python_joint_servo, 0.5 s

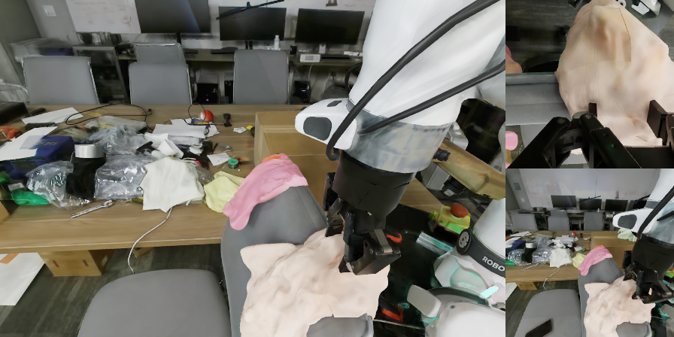R joints 22 -27 19 -153 10 127 -1, 288 255 371, 2 0 -100, -56 83 -1, 50. Camera 303 507 665, 37 -73 -58, -88 -47 3
arm.servo_j([0.388, -0.479, 0.339, -2.664, 0.174, 2.219, -0.012])
arm.gripper.move(0.050)

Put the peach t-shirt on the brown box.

arm.servo_j([0.388, -0.471, 0.341, -2.674, 0.174, 2.239, -0.011])
arm.gripper.move(0.010)
